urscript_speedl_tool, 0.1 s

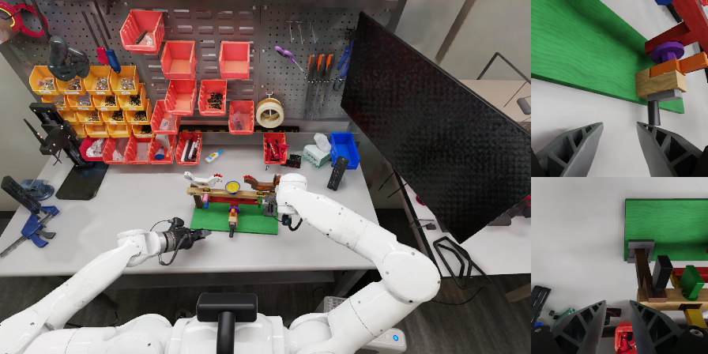R 99 833 554, 3 87 49, -100 0 6, 20. L -199 987 484, 64 61 46, 70 -71 -4, 29. Camera 1046, 3 78 62, 100 -3 0

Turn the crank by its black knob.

speedl(in_tool([0.000, 0.000, 0.000, 0.00, 0.00, 0.00]), a=5) # right
rq_move(189) # right
speedl(in_tool([0.034, -0.090, -0.068, 0.00, 0.00, 0.00]), a=5) # left
rq_move(160) # left
